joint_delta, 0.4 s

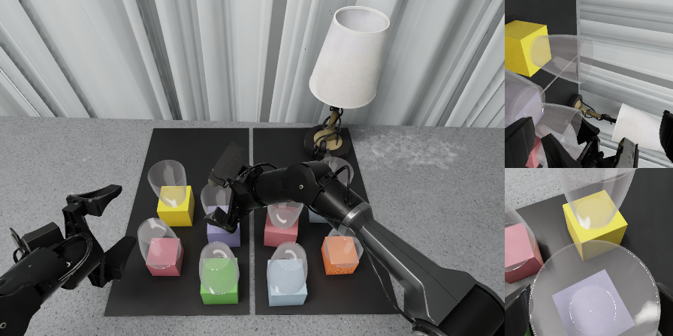R joints 36 105 -96 31 47 -40, 343 70 144, 27 66 -71, 93 -38 0, 89. L joints -8 44 -47 -22 31 -80, 247 224 235, 89 -30 -34, 37 5 93, 99. Camera -22 4 699, 63 1 -77, 1 -100 0

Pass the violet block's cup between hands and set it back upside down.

R499501479493517525479
